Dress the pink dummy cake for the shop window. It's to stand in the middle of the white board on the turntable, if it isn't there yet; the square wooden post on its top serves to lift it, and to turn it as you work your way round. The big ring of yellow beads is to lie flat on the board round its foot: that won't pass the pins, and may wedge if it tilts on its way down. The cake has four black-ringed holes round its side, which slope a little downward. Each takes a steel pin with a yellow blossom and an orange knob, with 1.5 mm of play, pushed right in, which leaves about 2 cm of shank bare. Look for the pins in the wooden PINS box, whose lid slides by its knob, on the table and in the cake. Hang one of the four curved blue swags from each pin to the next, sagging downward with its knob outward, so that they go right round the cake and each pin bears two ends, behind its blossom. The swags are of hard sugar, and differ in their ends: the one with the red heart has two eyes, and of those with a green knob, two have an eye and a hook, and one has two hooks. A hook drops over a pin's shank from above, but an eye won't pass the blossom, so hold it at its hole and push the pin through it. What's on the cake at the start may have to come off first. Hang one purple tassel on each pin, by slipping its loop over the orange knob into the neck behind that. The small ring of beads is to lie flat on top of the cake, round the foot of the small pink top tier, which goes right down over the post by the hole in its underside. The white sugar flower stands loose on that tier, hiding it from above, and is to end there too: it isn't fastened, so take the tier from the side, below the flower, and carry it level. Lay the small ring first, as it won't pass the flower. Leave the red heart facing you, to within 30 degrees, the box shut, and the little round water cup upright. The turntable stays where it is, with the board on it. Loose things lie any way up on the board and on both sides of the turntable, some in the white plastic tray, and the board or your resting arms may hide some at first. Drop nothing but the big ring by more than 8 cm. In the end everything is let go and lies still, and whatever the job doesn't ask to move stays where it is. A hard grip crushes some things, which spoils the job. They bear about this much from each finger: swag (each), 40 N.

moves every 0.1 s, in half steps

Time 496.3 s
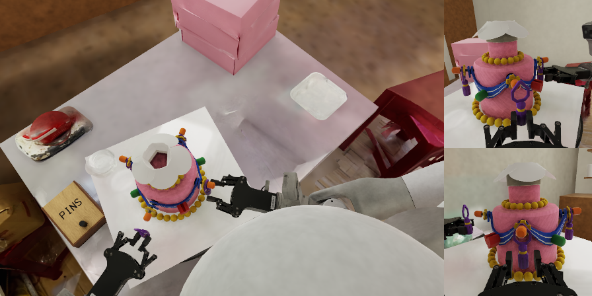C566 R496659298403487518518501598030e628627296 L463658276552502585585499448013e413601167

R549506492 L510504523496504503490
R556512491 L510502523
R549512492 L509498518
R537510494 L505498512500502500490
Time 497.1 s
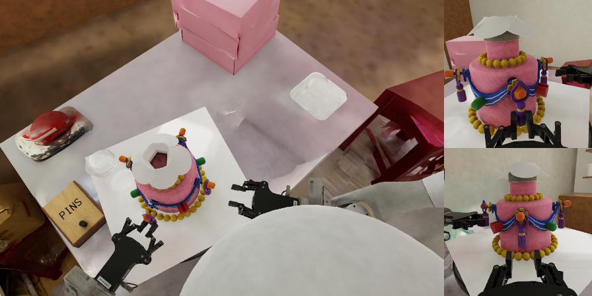C566 R507660296402487518518501598030e632619294 L465659283554504584584499446013e410605171

L503500511
L504500509
L502502513
L504500513
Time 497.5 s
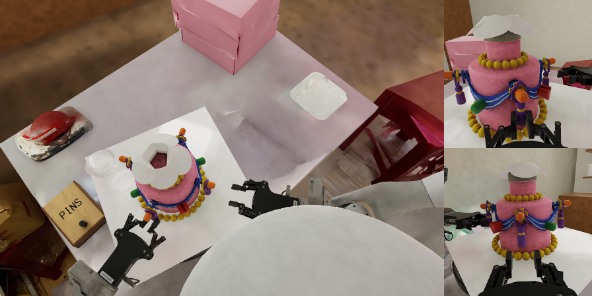C566 R507660296402487518518501598030e632619294 L466659284554504584584499446013e409606173

L503506508
L500510504
L500508500
L500506500499500502520
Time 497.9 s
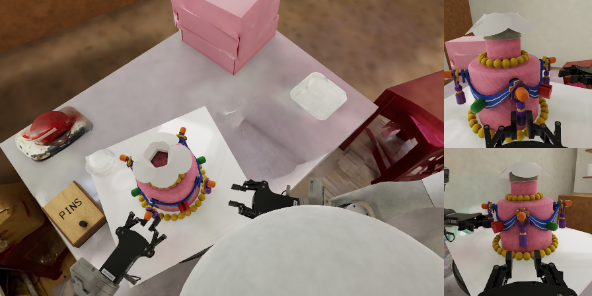C566 R507660296402487518518501598030e632619294 L466660286554504584584500446015e408607175

L500504500499500502520
L500502500500500500516
hold
hold
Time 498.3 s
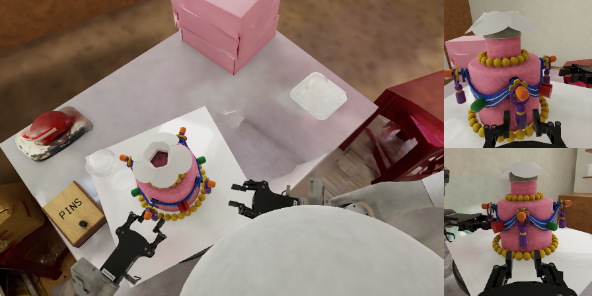C566 R507660296402487518518501598030e632619294 L466660286554504584584500446032e409607174

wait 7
L483500476
L468498449
L460498443
L469492452
